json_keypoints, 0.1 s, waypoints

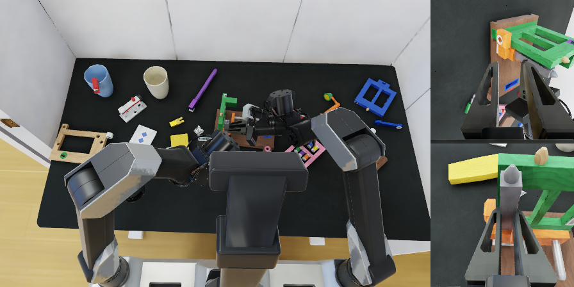R 389 7 98, 11 92 -38, 99 -12 2, 14. L 306 72 143, 64 -3 -77, 77 -4 64, 27. Camera -30 40 968, 39 1 -92, 1 -100 -1
{"right": {"points": [375.5, -102.7, 143.9, 372.6, 9.4, 98.0, 406.0, 5.4, 98.5]}, "left": {"points": [230.1, 76.2, 235.6, 324.3, 71.5, 157.8, 288.4, 73.2, 128.2]}}

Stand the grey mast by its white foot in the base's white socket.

{"right": {"points": [375.5, -101.9, 142.3, 365.6, 10.5, 94.6, 414.8, 4.2, 95.3]}, "left": {"points": [229.9, 76.0, 235.7, 324.6, 71.4, 158.4, 288.0, 73.0, 128.1]}}
